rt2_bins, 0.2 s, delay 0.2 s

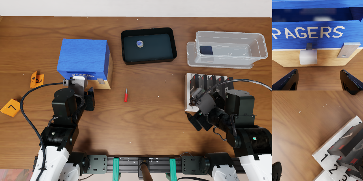R 215 -192 159, 53 30 -79, 68 -71 19, 90. L 282 233 147, 80 -5 -60, -6 -100 0, 50. Camera 62 33 786, 32 0 -95, 1 -100 0

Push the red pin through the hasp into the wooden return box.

0 140 141 132 141 121 136 1 122 108 118 128 131 127 131
